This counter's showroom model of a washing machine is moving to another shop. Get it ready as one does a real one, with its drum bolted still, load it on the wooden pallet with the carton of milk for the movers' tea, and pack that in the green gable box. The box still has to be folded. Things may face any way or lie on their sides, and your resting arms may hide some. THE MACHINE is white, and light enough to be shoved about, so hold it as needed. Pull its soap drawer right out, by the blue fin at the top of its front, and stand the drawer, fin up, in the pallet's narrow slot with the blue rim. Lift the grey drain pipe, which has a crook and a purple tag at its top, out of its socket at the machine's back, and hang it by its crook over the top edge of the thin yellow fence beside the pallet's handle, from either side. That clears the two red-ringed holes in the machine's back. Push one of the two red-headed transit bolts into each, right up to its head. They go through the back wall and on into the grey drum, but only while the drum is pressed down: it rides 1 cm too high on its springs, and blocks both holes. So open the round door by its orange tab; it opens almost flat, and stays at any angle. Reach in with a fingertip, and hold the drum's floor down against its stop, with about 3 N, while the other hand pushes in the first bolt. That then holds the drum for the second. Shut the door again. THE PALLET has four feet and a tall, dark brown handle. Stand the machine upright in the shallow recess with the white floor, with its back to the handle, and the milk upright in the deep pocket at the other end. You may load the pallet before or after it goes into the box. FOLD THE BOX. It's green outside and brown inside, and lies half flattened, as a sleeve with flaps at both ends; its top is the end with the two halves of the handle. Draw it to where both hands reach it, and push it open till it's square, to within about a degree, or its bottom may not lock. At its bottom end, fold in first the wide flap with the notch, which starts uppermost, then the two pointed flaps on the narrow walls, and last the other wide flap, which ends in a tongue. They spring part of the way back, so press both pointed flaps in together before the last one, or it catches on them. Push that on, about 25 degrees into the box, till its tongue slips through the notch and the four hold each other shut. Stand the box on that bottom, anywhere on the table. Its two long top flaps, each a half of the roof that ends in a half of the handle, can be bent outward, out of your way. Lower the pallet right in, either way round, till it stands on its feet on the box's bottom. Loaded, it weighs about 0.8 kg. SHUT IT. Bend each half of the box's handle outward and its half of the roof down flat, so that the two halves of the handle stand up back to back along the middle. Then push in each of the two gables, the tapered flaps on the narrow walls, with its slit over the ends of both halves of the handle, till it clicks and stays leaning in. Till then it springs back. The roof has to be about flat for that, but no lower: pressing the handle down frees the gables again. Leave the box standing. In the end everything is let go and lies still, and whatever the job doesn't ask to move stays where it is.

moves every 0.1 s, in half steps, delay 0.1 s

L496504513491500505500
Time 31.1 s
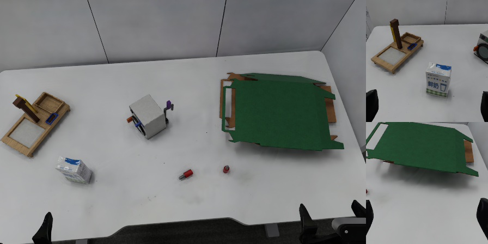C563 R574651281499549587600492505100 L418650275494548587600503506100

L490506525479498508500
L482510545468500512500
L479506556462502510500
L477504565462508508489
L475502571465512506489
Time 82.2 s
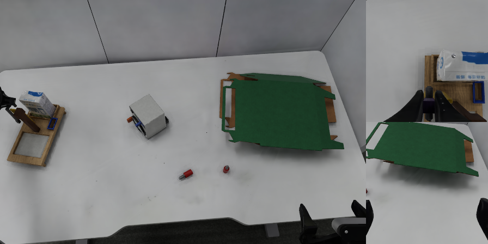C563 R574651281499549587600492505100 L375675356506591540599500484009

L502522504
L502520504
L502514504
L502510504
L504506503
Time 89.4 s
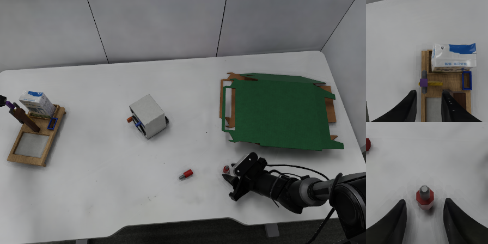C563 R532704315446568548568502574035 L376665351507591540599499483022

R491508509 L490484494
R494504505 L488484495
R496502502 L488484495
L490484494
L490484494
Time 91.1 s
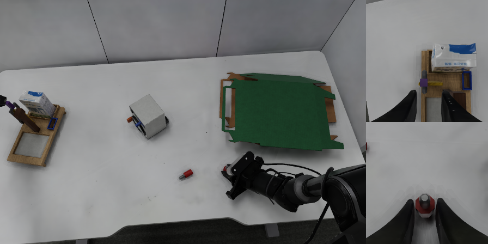C563 R531705317446568549568501574018 L376665351507591540599499483022

R502500499500500500485 L490484494
R501500497500500500485 L491484496
R501500497500500500485 L493484495
L493486495
L493486495
L494486496
L494488496
L494488496
L494488496
L494486496
L494488496
L494488496
L494490496
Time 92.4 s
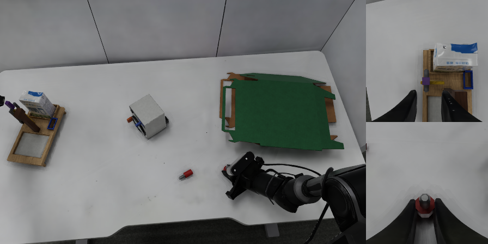C563 R531705316446568549568501573016 L375664351507591540599500484022

L495490498
L496490497
L496490497
L496492497
L496492497
L496492497
L496492497
L496490497
L496492497
L497494499
L497496499
L497496499
hold
R500486500 L530502505498508501500
R500472500 L561508509496516500500
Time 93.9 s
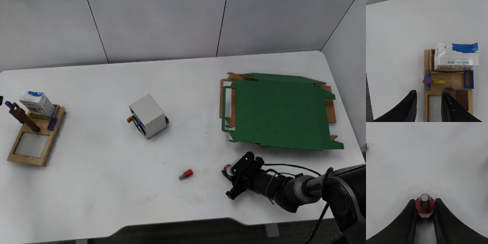C563 R531705317446568550568500573016 L375663351506591541599500484022

R505462497504496489490 L603516513493526499507
R510460493504490478490 L633526515490532498507
R516464492510484461490 L648532512490536498518
R521468494513482451490 L649532512490536498515
R527476495513478442490 L646530509493534499521
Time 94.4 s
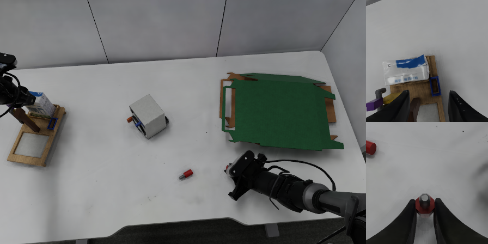C563 R532698315452572549562489577016 L397666354514593535594499465039

R532482493510476436490 L646528509494534501515
R535490494506474432490 L644530505496534502522
R537496493501472428490 L644532505496534502515
R538498494496470426490 L645538503496534502521
R539498493493472425490 L644540501496534502515
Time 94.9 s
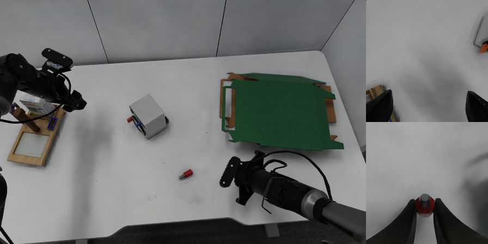C563 R537696312478586546534463586016 L427669355521594528582499443074

R538502490486474424490 L644540501497534504521
R538504487483478426490 L644536501499532503515
R538508487477478424490 L634532499501530502508
R536512486475480425490 L625528499503528501500
R535516485473484424490 L597524498503522501500
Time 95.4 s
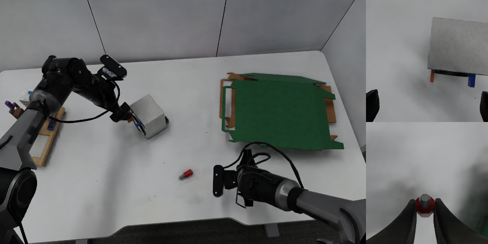C563 R542698309514593535497465594016 L456675354526594521566499425099

R535518485473488424490 L574520500503516501500
R531518486473492429490 L541516502503508501500
R527516486475494432490 L521514505
R521510489480496447490 L509512504
R518504491485498458490 L506512504
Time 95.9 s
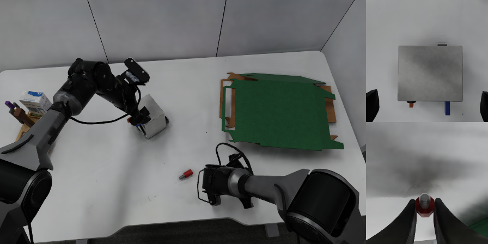C563 R547704306556580520475493597016 L467676353527594520559500419099

R513496495492500475490 L506512504
R511492499496500484490 L506512504
R507492501500502491490 L506512504
R505492502501502493490 L506512504
R505492502501502493490 L506512504
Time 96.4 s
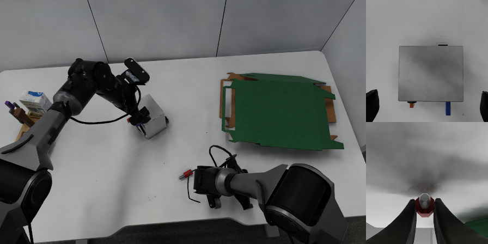C563 R548704305562576518474499597016 L467677353527594520559500419099

R505492502501502493490 L506510504
R505492502501502493490 L505506502
R505492502501502493490
R505492502501502493490
R505494502501502493490
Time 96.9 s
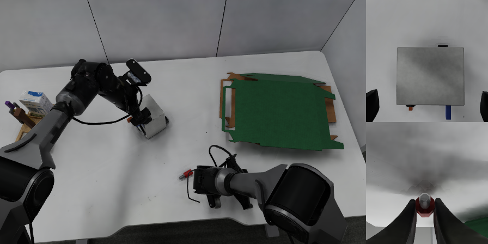C563 R548704305564575517475499597016 L468678354527594520559500419099

R503496501
hold
R501504502
R501512502
R501510502
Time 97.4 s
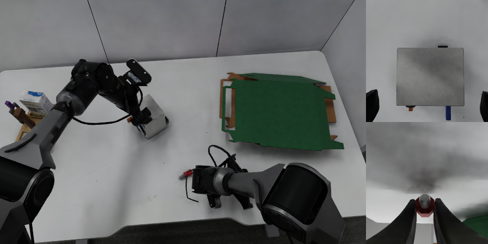C563 R549704305565574517475500597016 L468678354527594520559500419099

R499512503
R497516504
R497514504
R497510504
R497506504
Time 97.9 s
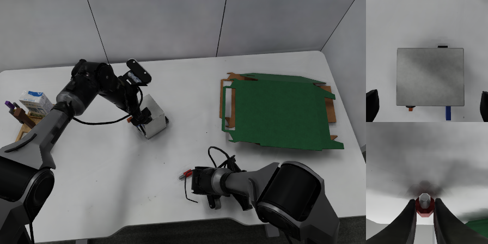C563 R549706305566573516476501597016 L468678354527594520559500419099

R497504504
R499502503
hold
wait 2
R501502502501498502514
R502502499500498500512
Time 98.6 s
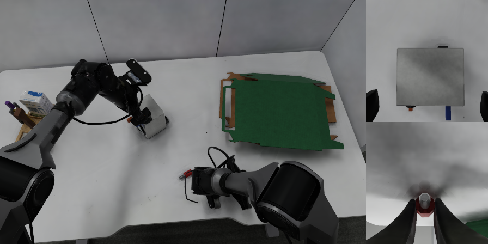C563 R548707305565574517475500597018 L468678354527594520559500419099

R502500499500500500509
hold
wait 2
R498478496498500501500
R494458496
R472450498484500517500
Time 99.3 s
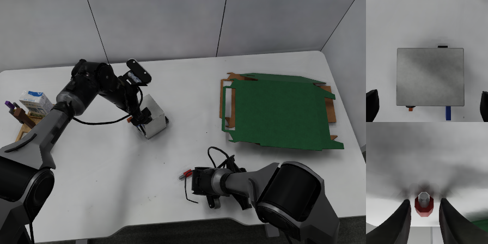C563 R548706306565574518474499597026 L468678354527594520559500419099

R450450499471502531500
R426462504458498550500
R416472507453496562500
R405476512457490569500
R393478519462486575500
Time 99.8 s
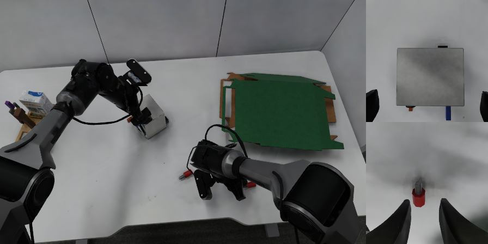C563 R537698306543590499473514595026 L468678354527594520559500419099

R384476528472480582505
R379474535480478584505
R383474539489478580500
R388472545495478574500
R413478540499482559500
